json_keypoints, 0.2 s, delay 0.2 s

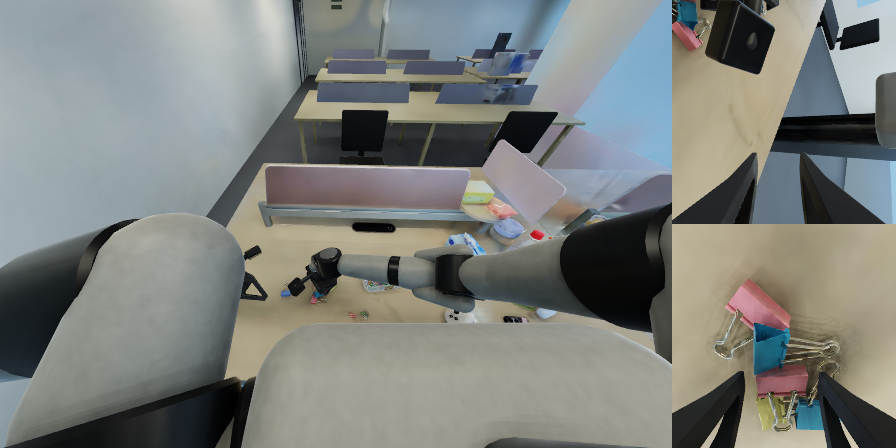R 407 105 24, -3 -3 -100, 83 55 -4, 48. L 316 263 150, -30 -84 -45, -47 -28 84, 27. Base. Camera 63 60 689, 71 0 -71, 0 -100 0
{"right": {"points": [411.3, 108.6, 143.7, 379.2, 86.7, 25.3, 435.4, 124.1, 22.4]}, "left": {"points": [351.7, 363.6, 204.2, 304.6, 256.1, 169.8, 326.6, 269.5, 130.1]}, "base": [0.0, 0.0, 0.000]}

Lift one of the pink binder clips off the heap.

{"right": {"points": [411.7, 109.6, 138.7, 379.5, 87.8, 20.1, 436.7, 125.8, 17.5]}, "left": {"points": [351.9, 363.5, 204.3, 304.7, 256.2, 169.6, 326.6, 269.5, 130.4]}}
